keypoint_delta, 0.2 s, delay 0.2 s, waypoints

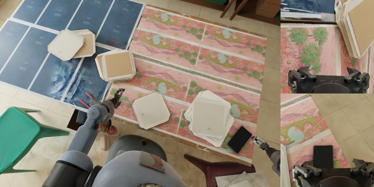R 687 868 -35, 30 91 30, 71 0 -70, 102. L -106 943 265, 33 78 54, 32 -62 71, 99. Camera 994, 1 96 29, 100 -1 0

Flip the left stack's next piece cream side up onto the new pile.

R500500500497501502504499496 L499494555469520506485506478
